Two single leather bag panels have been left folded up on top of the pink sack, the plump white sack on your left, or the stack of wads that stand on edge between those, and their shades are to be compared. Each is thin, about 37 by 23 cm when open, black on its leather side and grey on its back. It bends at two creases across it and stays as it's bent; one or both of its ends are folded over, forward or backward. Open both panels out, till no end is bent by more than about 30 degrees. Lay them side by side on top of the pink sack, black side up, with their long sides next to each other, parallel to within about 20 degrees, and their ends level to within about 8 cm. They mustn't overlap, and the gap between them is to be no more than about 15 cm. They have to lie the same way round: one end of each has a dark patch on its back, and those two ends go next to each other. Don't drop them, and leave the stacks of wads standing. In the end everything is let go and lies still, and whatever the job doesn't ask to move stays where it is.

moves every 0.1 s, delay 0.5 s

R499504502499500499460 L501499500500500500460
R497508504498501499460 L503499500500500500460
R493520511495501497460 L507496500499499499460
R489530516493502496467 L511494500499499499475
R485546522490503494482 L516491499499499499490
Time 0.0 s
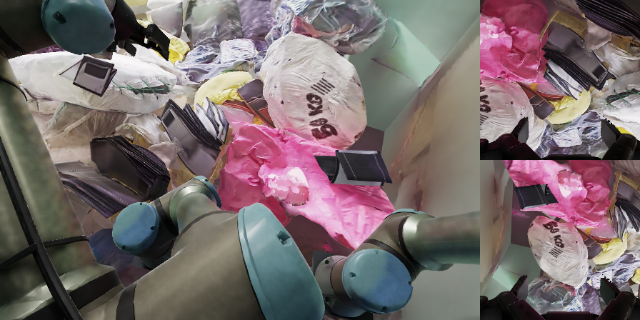C557 R569505350508588547402499520088 L441579380512587548403501522087

R484555525489504493491 L519491498499499499500
R484564525487505491500 L521489498499498499500
R486566523487505491500 L521489498498498498500
R489568518486505491500 L521488498499498498500
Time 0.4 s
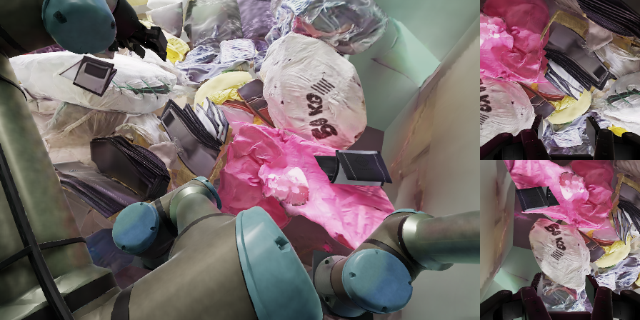C557 R568509353511589543402502521052 L442579379512587548402501522051

R491569516486504491500 L521488497499498498500
R495570511486504490500 L521488496499498499500
R497571509487505490500 L521488496499498499500
R500571504487505490500 L521489496499498499500
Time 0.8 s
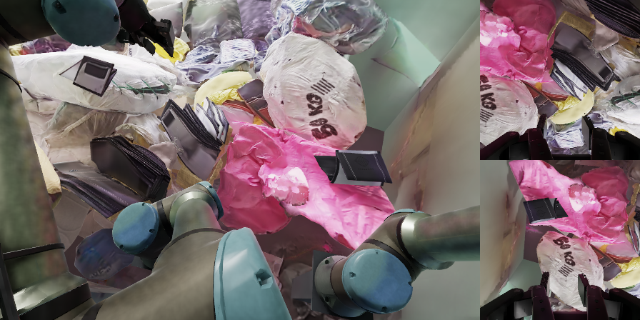C557 R562530361522593529404515525038 L449576379512587547402503520046

R502571501487505490500 L521489496499498498500
R505571496486504489500 L521488496499498498500
R508571493486505489500 L521488495499498498500
R511570488486505489500 L521490495500497499500
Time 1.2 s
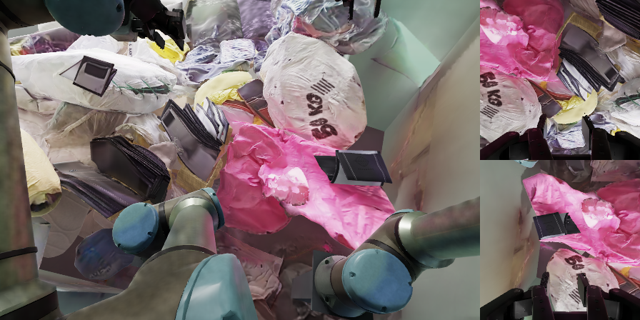C557 R559555366535593511408531526038 L457571378513588546402506517046

R513568485487505489500 L520492496501497498500
R516567479487504488500 L521495499502497497500
R519565476487504488500 L521498501502497497500
R520563474487503487500 L522502503502497497500
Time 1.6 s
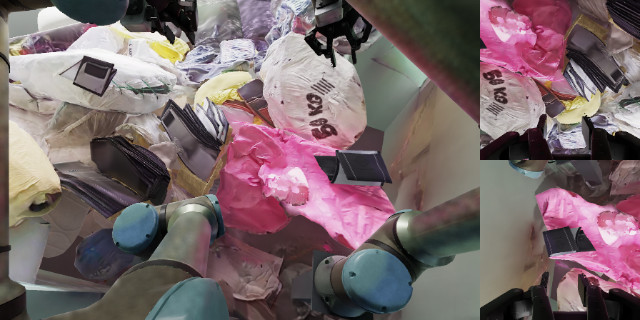C557 R560582366547588493415548524038 L465567376514588545401508515046

R520562475488502487500 L522505504502497496500
R516563480491498485500 L523506504502497495500
R514564485494495483500 L524506503502497495500
R509567491498489481500 L524506502502497495500
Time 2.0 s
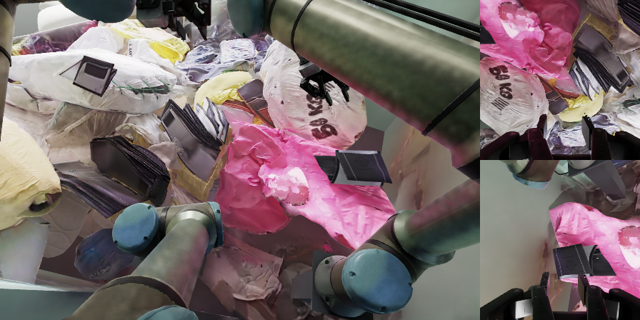C557 R564604361557579478424561520038 L471565375514587546401510512046

R508569495501485480500 L524506501502497495500
R509569496503479479500 L524506500502497494500
R513568495504477478500 L524506499502497494500
R518561494504478481500 L524505498502497494500
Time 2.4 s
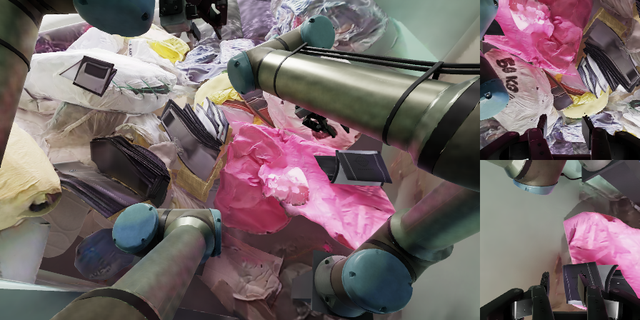C557 R572630352571561466438578511038 L481566377517585550402515508046

R520555495504480484500 L523505497502498494500
R521545496503485490500 L522505496501498494500
R520540498502489493500 L521505496501498494500
R516530500501496497500 L518503496501498496500
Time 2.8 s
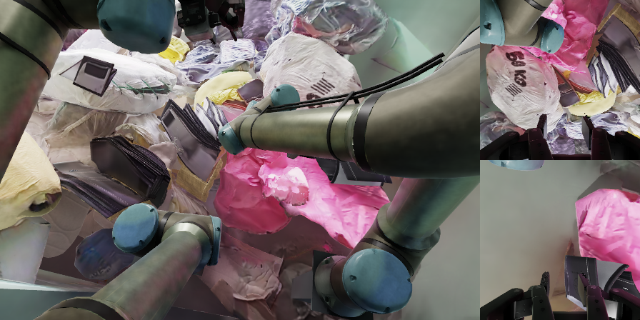C557 R575652350588544479456590503038 L488568377520583553402521505046

R513524500 L513503497501499497500
R508514500 L507502498
R505508500 L504502499
R501503501
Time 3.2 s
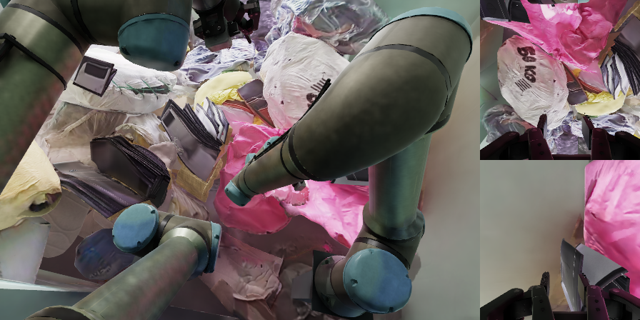C557 R582673348597524506476597499038 L497569376525579556404529503046

hold
hold
hold
hold
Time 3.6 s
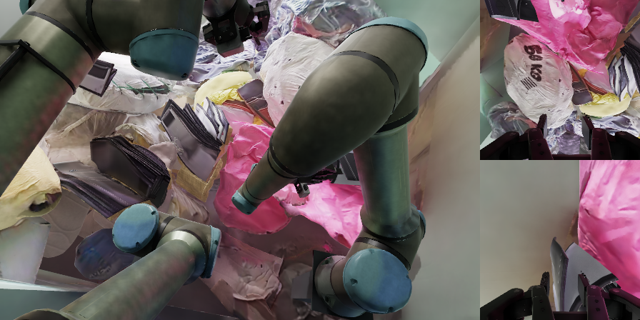C557 R587683348597521509479598499038 L502570375528577557406533501046

R503500500
R507501501
R515502501
R521502502
R524502501
R523502501
R521502501
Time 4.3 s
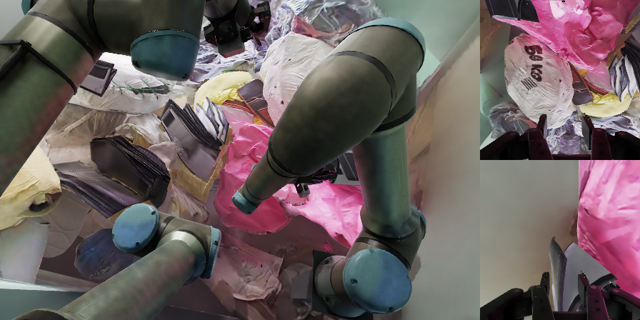C557 R588683348597521509479598499038 L503571375528577557406533501046

R520502501
R518502501
R516502501
R511501501
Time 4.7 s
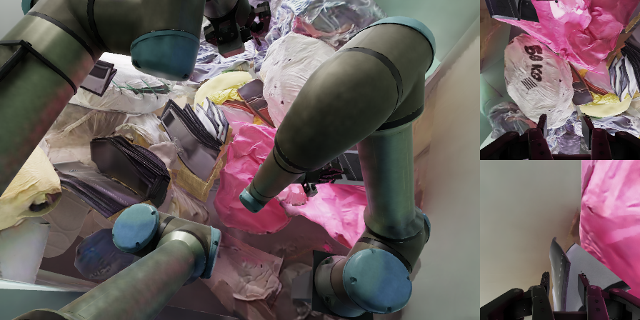C557 R595684348597521509479598499038 L503571375528577557406533501046

R507500500
R503500500
hold
hold
